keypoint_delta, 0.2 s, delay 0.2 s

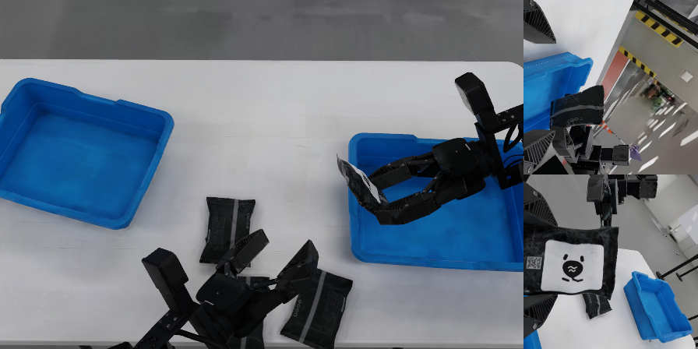R 164 686 314, -89 38 -23, 1 54 84, 75. L 42 670 253, 63 15 76, 64 -65 -41, 96. Camera 845, 0 89 46, 100 0 0

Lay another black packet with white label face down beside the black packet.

R459500486492468534481436458 L487495511481452503513464507
